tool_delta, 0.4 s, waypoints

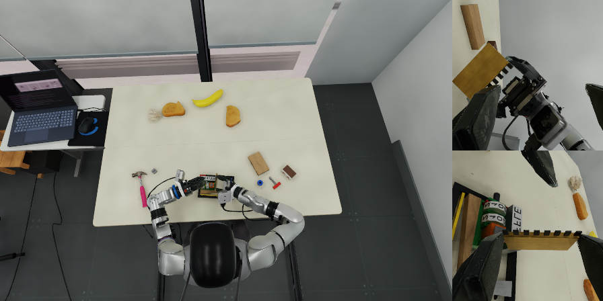R -39 990 212, -80 40 45, 5 -70 71, 62. L -96 935 210, 91 -1 41, -1 -100 0, 73. Camera 1104, 0 94 35, 100 0 0

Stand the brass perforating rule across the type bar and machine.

R490499503520504533488 L500500500500500500501
